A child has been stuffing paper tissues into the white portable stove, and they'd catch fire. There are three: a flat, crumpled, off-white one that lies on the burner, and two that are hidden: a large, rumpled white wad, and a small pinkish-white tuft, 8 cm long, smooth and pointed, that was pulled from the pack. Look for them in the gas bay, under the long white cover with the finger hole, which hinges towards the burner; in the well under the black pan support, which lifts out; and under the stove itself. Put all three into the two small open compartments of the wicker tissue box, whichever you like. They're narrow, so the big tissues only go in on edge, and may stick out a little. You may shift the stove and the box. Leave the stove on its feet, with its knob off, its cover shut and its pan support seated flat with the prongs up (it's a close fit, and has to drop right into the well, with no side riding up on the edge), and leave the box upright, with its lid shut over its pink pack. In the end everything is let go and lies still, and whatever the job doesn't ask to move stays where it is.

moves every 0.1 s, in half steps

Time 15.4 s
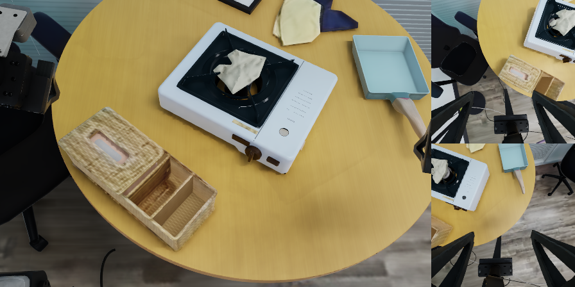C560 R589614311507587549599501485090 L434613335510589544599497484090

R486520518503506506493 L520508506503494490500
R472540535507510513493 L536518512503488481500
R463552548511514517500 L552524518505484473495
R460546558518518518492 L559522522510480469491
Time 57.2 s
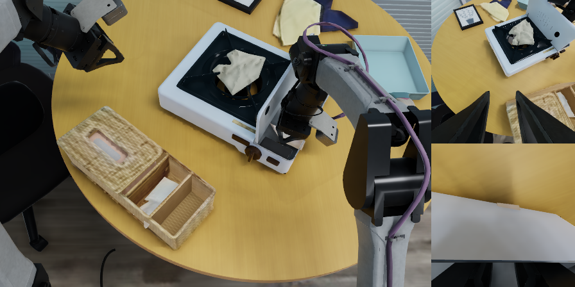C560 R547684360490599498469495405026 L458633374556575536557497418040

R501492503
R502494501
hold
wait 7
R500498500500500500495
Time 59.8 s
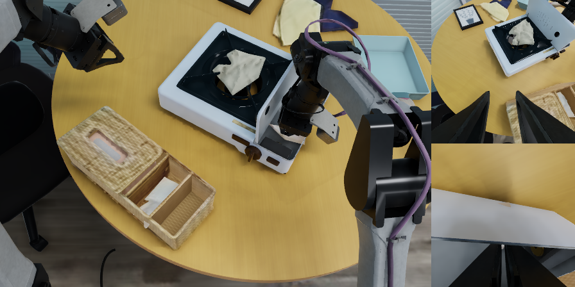C560 R547681360489599499469495405004 L458633374556575536557497418040

R495398497508492515500
R498378483510486519500
R500366466509482518500
R500404466504484514500
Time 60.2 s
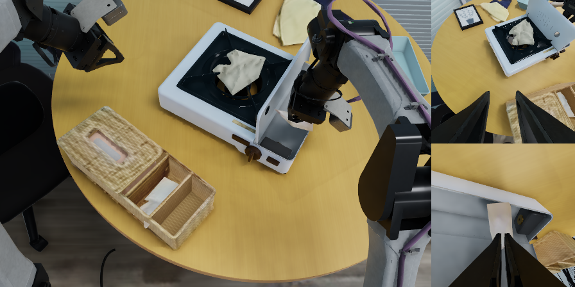C560 R547663359483598504474500403004 L458633374556575536557497418040

R496446478500488509500
R493488487497492505500
R494508495495494504500
R496508498496496503500
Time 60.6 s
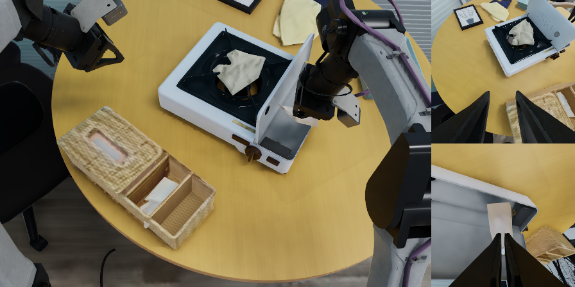C560 R547657357481598505477501403004 L458633374556575536557497418040

R496508498
R496508498
R497508501
R498508504
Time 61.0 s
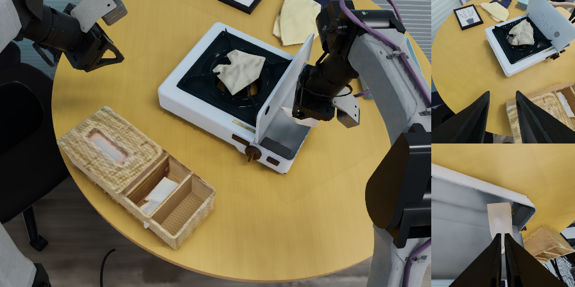C560 R547657356480598504479500402004 L458633374556575536557497418040

R500508504
R500508504
R501508503
R500506500
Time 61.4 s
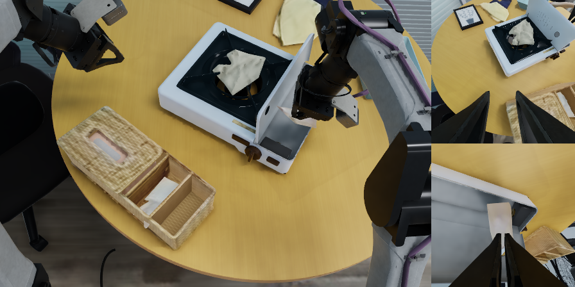C560 R547658356480598503479499402004 L458633374556575536557497418040

hold
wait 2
R494496472500494500500
R487492443500486500500
R480486417501478498500
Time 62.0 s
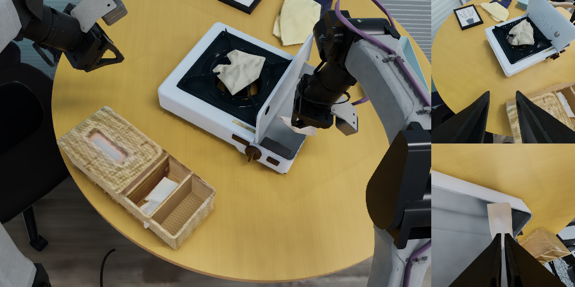C560 R547661351481598498481494402004 L458633374556575536557497418040

R481466438509480500500
R467454447516476499500
R461460446516474499500
R455472427510470498500
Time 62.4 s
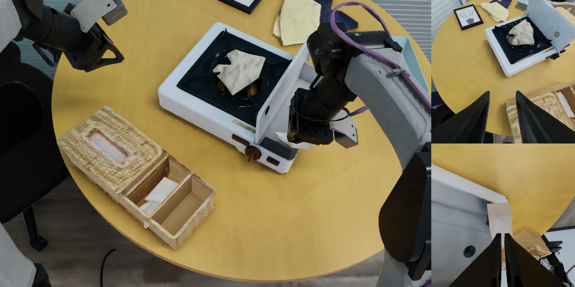C560 R542658340481598497492496400004 L458633374556575536557497418040

R465478446507476499500
R459478454510474498500
R453480453510472498500
R441482440508468497500
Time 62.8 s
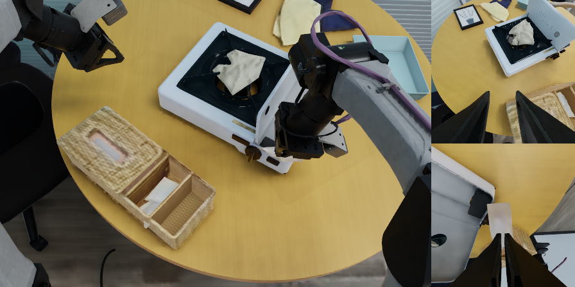C560 R535657331481598495506496400004 L458633374556575536557497418040

R431478437509462496500
R430478443511462497500
R438482450509466496500
R437486456509466496500
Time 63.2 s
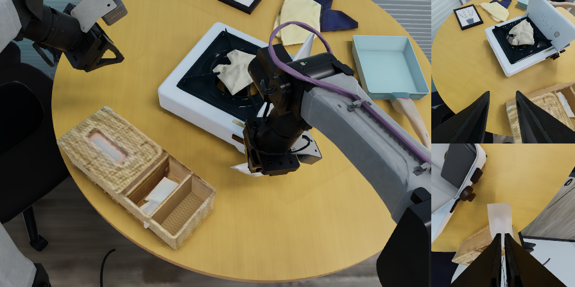C560 R522655322483598493526498404004 L458633374556575536557497418040

R435488461510464494500
R443488470509468496500
R438490481509466496500
R432492492509464496500
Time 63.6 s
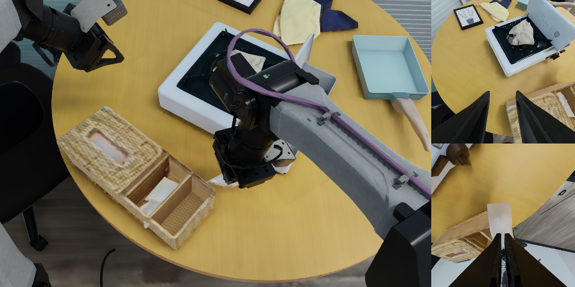C560 R510654317484598493543500410004 L458633374556575536557497418040

R441498496507468495500
R435506495505464494500
R433506499506462492500
R440502502506466492500
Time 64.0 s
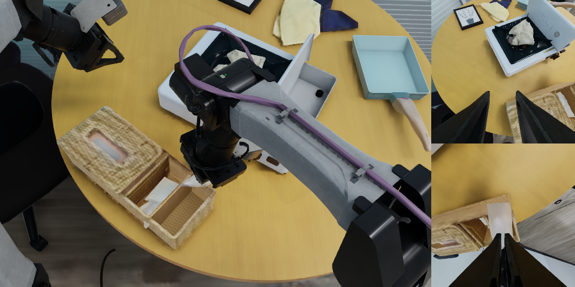C560 R498655317486599492559502419004 L458633374556575536557497418040

R436502502506464492500
R435504500506462492500
R444504503505466494500
R446520499505466491500
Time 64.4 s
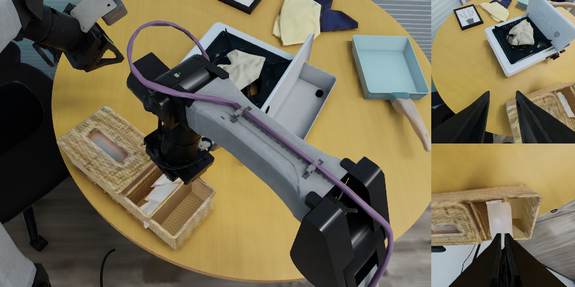C560 R486656317488599493573504431004 L458633374556575536557497418040

R449534498501466489500
R464530499501474489500
R483544498500482491500
R503546495498492490500
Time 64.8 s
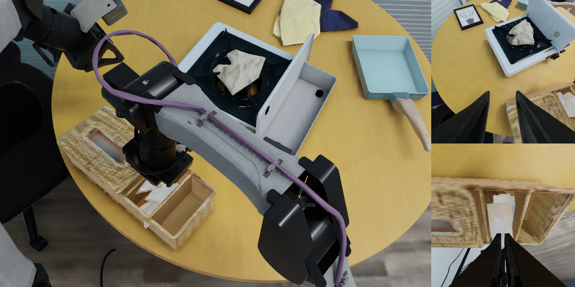C560 R480662317491599490580501440004 L458633374556575536557497418040

R507540499500496491500
R503544504501498494500
R502546505503498495500
R503546504503498495500
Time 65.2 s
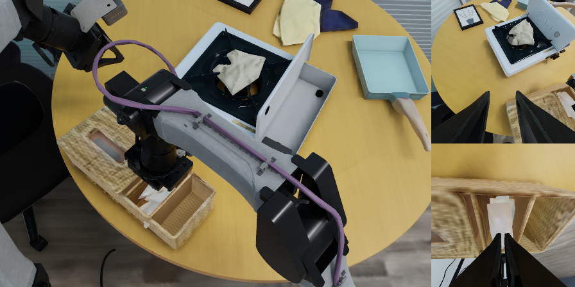C560 R480667317493599489581499441004 L458633374556575536557497418040

R502534505
R499530506
R500528504
R503530504
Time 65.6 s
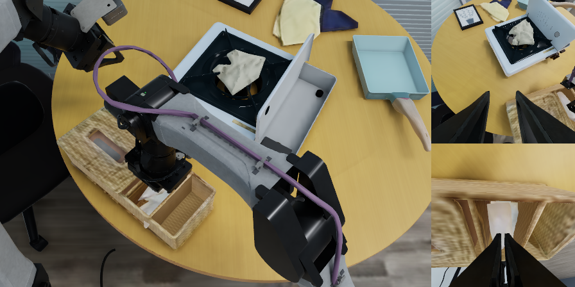C560 R480670317493599490581499441004 L458633374556575536557497418040

R504534502
R503532504
R503528504
R504524502
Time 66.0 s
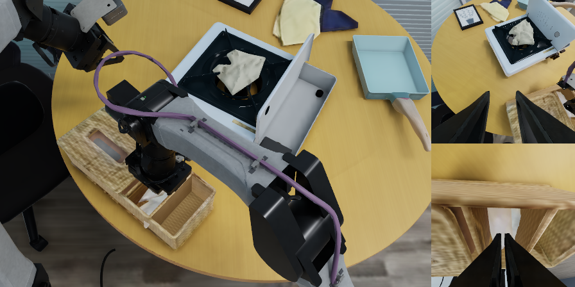C560 R479672317493599490581499441004 L458633374556575536557497418040

R504518500
R504516500
R504514500
R504514500
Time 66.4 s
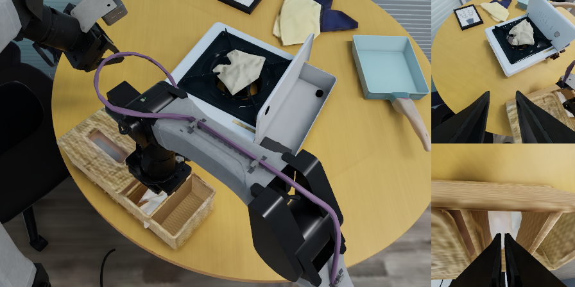C560 R479673318493599490581499441004 L458633374556575536557497418040

R505512498
R504508497
R501504498
hold
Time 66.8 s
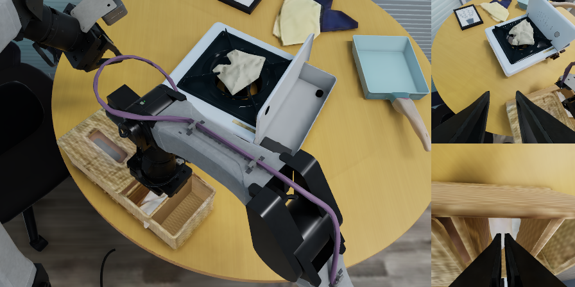C560 R480674318495599491581498441004 L458633374556575536557497418040

hold
hold
hold
R500500500500500500516
R500500500500500500516
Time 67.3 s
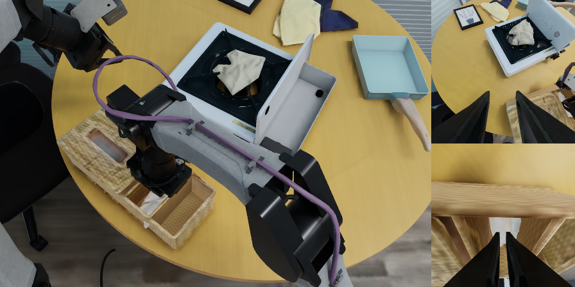C560 R480674318495599491581498442014 L458633374556575536557497418040

R500500500500500500510
hold
hold
hold
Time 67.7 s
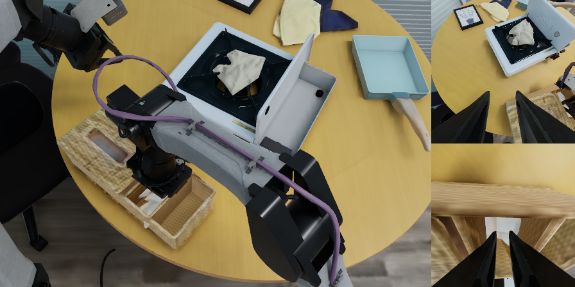C560 R480674318495599491581498442019 L458633374556575536557497418040

R498474499
R497448501
R502414501506500505500
R507388499511500510500
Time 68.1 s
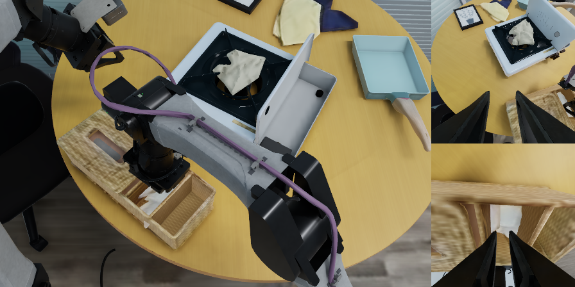C560 R479670318494600492581500442019 L458633374556575536557497418040

R537398499522502509509
R558394510539504511509
R574408523553508512514
R570424543563508513509
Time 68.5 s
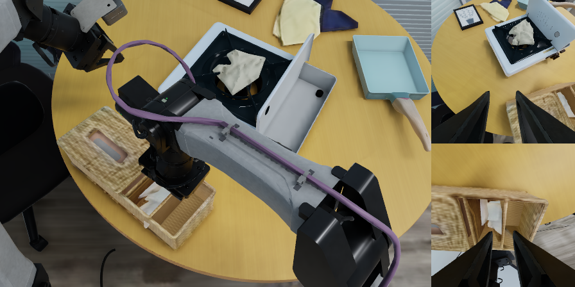C560 R489660315494600504581507442034 L458633374556575536557497418040

R565444561566510512514
R566456568566510512509
R564456572569510511514
R565448570572510513509
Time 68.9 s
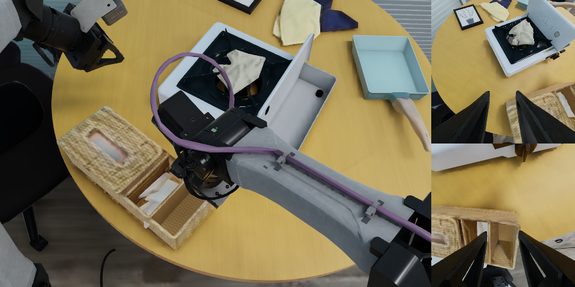C560 R502660319495596528579521443051 L458633374556575536557497418040

R562438571574510514514
R564434572574510514509
R563434583570510514513
R564436590566508512508
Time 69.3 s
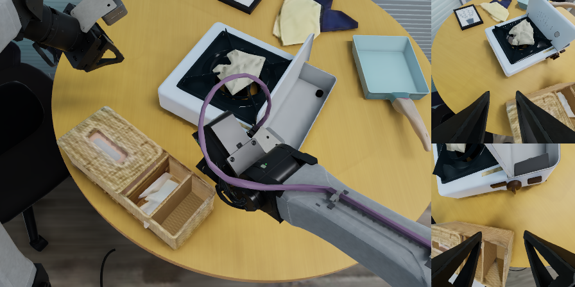C560 R514659325495585552577537448068 L458633374556575536557497418040

R549438582557506512505
R540442587545504510500
R534442595536502510500
R530446593528500510500
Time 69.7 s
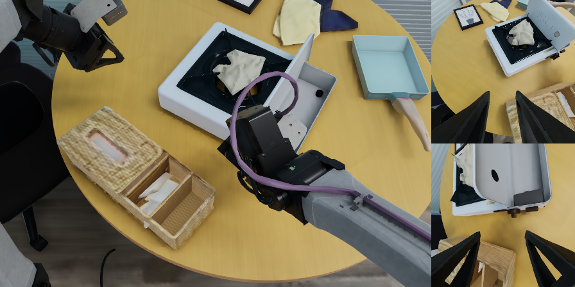C560 R524657336497576565575545451071 L458633374556575536557497418040

R532456594520498508500
R525460594518494509500
R516456590517492511500
R533454562517492511495
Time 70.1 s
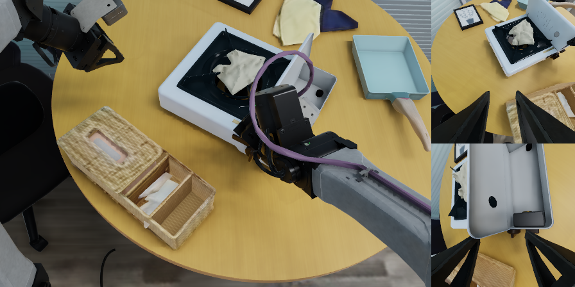C560 R529658345495577564576545452070 L458633374556575536557497418040

R556454540518496509495
R562450537520502508492
R582458529524510506492
R596470523526516502492
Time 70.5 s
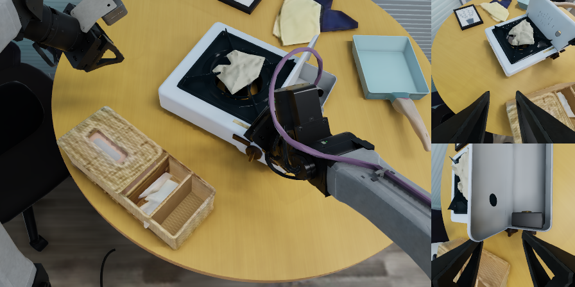C560 R532659344486578561578547458059 L458633374556575536557497418040

R593488524524520501492
R584498530523520499492
R565494539527520501493
R538498527524510501500
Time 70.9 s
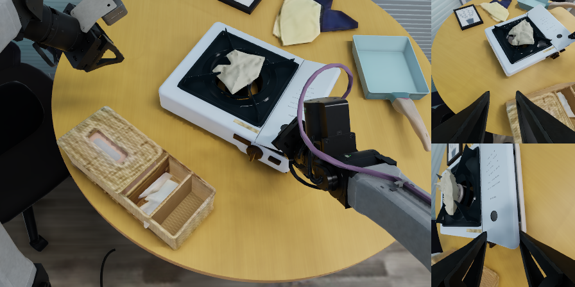C560 R546665343493577564574546452049 L458633374556575536557497418040

R527498514520502501500
R524486515522500505500
R533472510520500504500
R536462505520498506500
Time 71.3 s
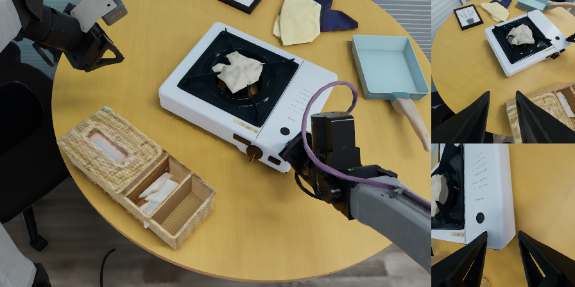C560 R551670341496577564574545451049 L458633374556575536557497418040

R523450508520496506500
R514422512521496507500
R506406510520494506500
R504416509515496506500
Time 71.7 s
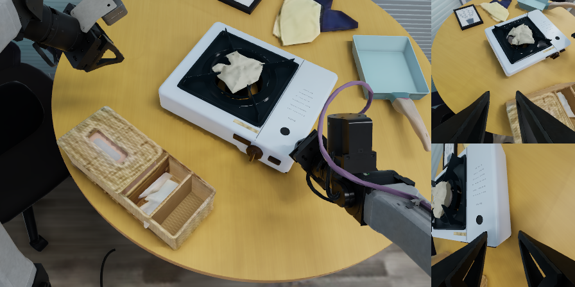C560 R554665340495575566574547452049 L458633374556575536557497418040

R502428514515496506500
R498444517515496506500
R497456514513498505500
R496456516513498505500
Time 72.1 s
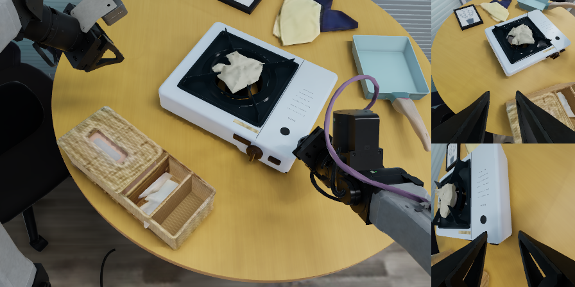C560 R555663339494575566574547453049 L458633374556575536557497418040

R497454519515498506500
R497456519515498506500
R498464517512498504500
R496478512508500502500
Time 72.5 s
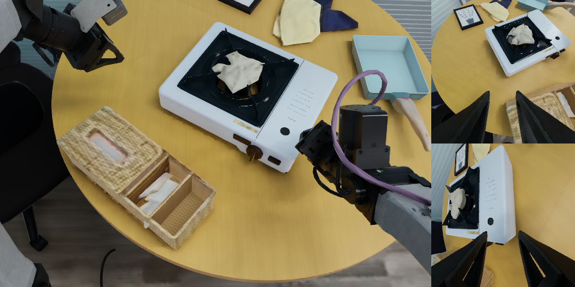C560 R554658341492572569574551455049 L458633374556575536557497418040

R498490508
R498498504
hold
hold
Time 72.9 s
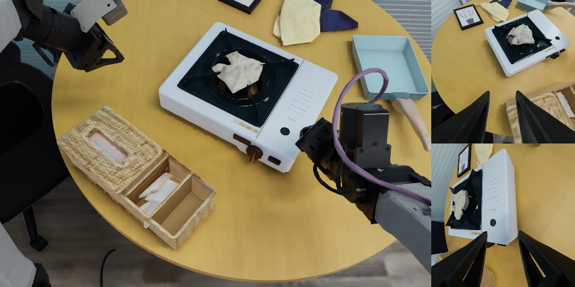C560 R554657342492571570574552456049 L458633374556575536557497418040

hold
hold
R503504499
R504504497
R502504496 L516506499513508505500
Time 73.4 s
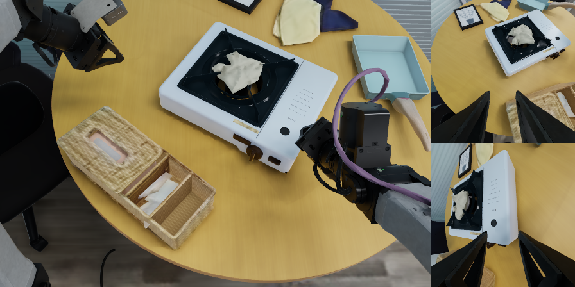C560 R554657342492570571574552457049 L458634374556574536557497418040

R501504498 L532512499524516510500
R502504496 L544516498535522516500
R504504497 L553502503546526520500
R501504498 L551492511555528520500
